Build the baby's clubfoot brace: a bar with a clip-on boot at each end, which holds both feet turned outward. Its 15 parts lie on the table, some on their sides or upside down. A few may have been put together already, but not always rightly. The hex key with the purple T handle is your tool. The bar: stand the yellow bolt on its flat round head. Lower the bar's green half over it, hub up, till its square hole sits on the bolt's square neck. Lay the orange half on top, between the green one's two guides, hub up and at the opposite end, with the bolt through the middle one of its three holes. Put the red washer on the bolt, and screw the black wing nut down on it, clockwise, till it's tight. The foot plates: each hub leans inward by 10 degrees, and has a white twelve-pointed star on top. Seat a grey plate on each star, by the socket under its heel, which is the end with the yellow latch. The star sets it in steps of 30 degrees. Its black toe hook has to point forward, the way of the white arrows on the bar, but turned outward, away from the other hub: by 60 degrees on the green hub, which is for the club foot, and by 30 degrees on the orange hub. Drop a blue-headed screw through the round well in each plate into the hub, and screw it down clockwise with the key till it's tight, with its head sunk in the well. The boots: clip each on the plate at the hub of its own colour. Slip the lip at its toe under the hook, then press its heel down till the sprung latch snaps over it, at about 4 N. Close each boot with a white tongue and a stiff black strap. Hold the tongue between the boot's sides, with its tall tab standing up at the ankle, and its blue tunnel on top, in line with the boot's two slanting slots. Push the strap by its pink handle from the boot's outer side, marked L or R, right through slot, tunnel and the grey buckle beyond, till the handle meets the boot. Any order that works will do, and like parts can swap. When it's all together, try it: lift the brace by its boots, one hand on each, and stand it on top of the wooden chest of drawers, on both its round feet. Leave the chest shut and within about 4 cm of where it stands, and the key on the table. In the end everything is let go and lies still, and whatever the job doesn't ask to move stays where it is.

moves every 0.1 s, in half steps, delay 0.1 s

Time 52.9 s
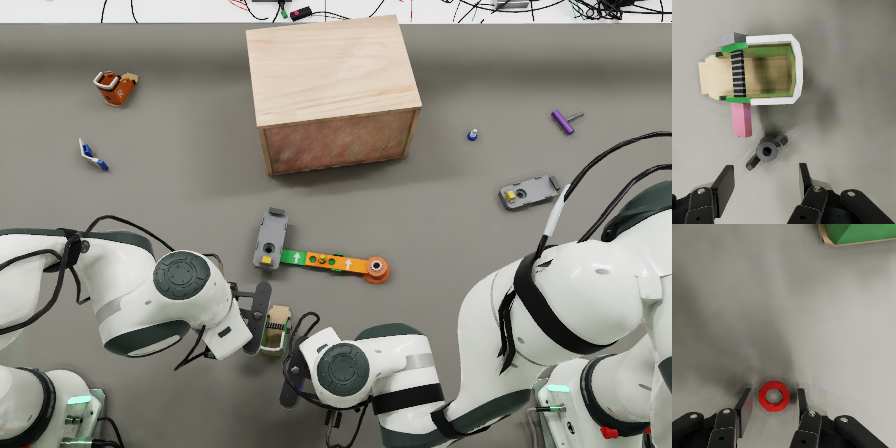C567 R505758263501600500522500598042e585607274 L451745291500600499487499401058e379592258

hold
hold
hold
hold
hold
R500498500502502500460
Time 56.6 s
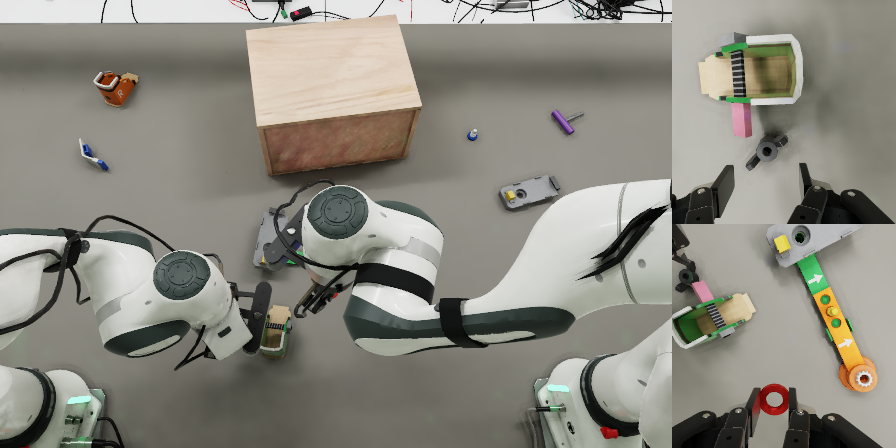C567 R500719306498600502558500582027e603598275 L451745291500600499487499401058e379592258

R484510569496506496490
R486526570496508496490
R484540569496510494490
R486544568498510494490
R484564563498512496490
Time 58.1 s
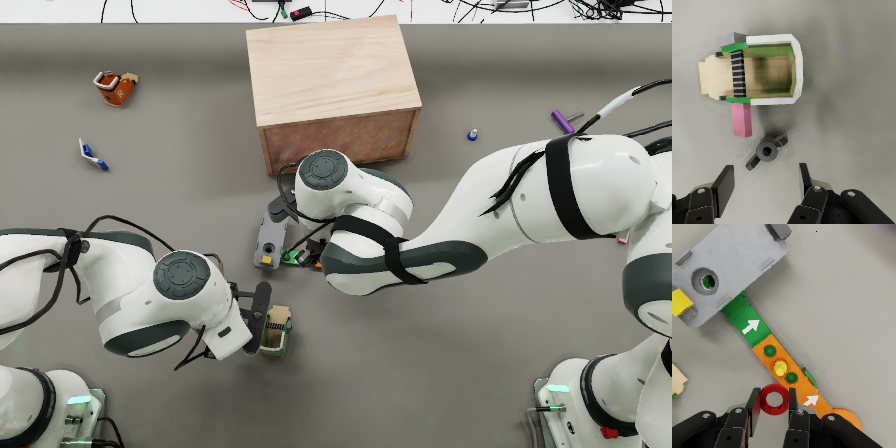C567 R497742329500600500572500569027e588609289 L451745291500600499487499401058e379592258

R489526516
R489526516500506500490
R491526516
R492522514
R492518512
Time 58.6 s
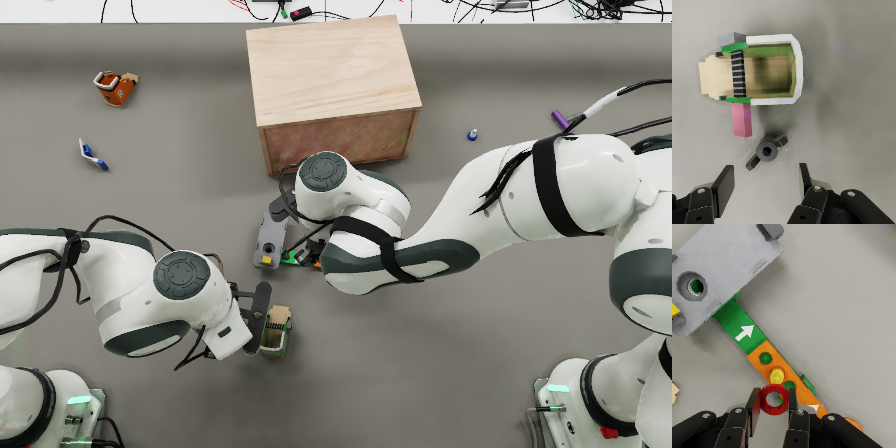C567 R497745330500600500574500567027e587611291 L451745291500600499487499401058e379592258

R492512510
R492508510
R492508510
R492508510
R494508508
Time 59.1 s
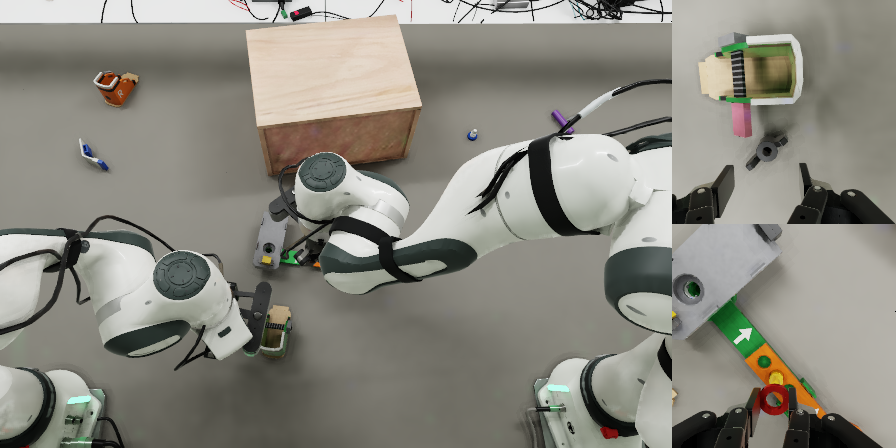C567 R496746331500600500574500567027e586612291 L451745291500600499487499401058e379592258

R496506506
R498504504
hold
hold
R502496496
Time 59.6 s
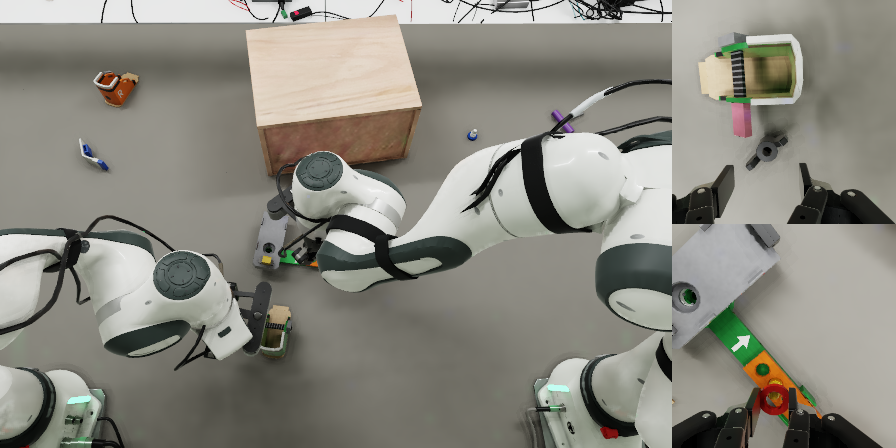C567 R495747332500600500575500567027e585613292 L451745291500600499487499401058e379592258

R502496496
R502498496
R502498496
R502498496
R504498496
R504498498
R504498498
R504498498
R504500498
R504504498
R504506498
R504510498
R504512498
R504516498
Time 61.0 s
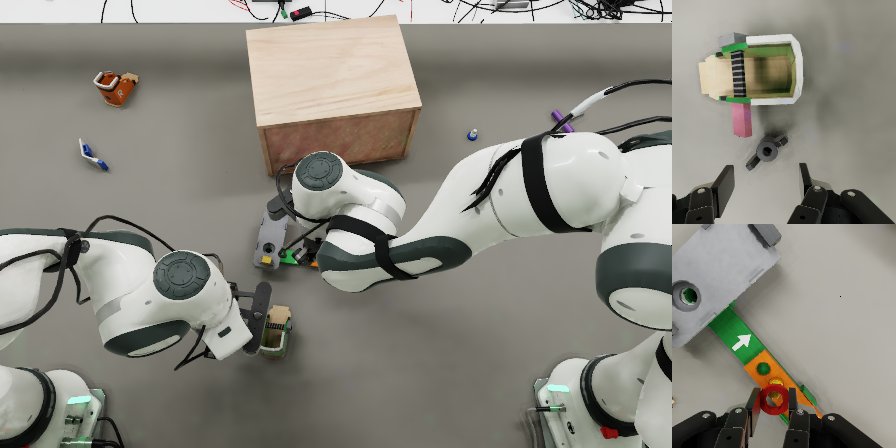C567 R495747331500600500574500567027e585613293 L451745291500600499487499401058e379592258

R502518498
R500520500
R498520500
R496520502
R496518502
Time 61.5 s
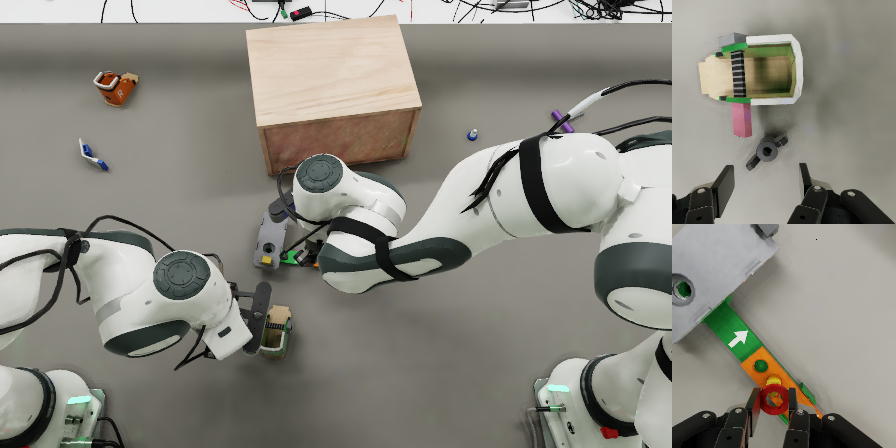C567 R496749331501600500574499567027e585613293 L451745291500600499487499401058e379592258

R494518504
R494516504
R494516504
R494516504
R494516504
R496514502
R498510502
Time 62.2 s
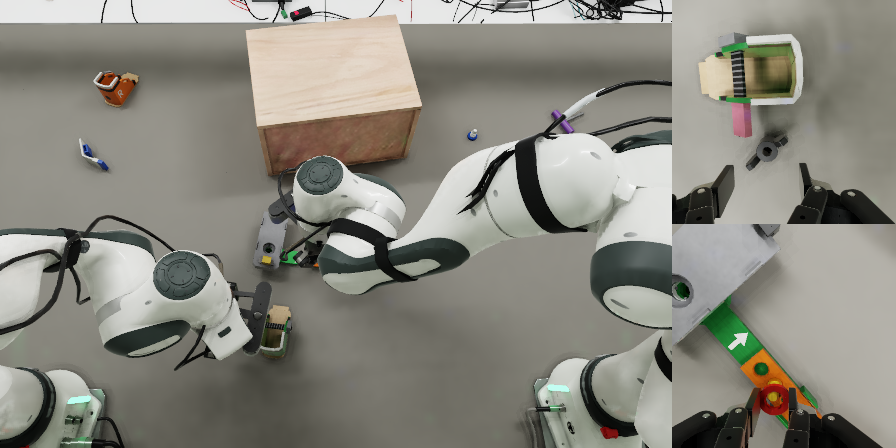C567 R496751331500600500574500567027e584614293 L451745291500600499487499401058e379592258

R500504502
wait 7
R498496500
R498496500
R496496500
R496496500
R494496502
R494496502
R494498502
R492498504
R492500504
R492500504
R492502502
R492504502
R492504502
R494504504
R494504504
R494504504
R492504502
R492504502
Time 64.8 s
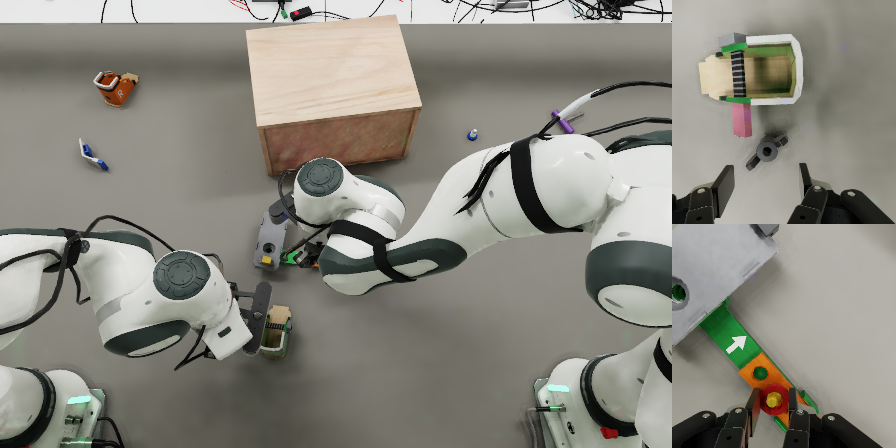C567 R495751331500600500574500567027e583615294 L451745291500600499487499401058e379592258

R494504502
R498502502
R500502500
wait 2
R504500500
R506498498
R506498498
R508498498
R508500498
R506500496
R506500496
R504500496
R504500496
R504502498
R504502498
R504502500
R504504500
R506504502
R506504500
R508506500
R508506498
R508506498
R508508496
R506510496
R506512496
R506516496
R506518498
R506520498
R506520498
R506520498
R506520498
R506520498
R506520498
R506520498
R506520498
R506520498
R506520498
R506520498
R506520498
R506520498
R506520498
R506516498
R506514498
R506514498498526498490
R508514498498552498490
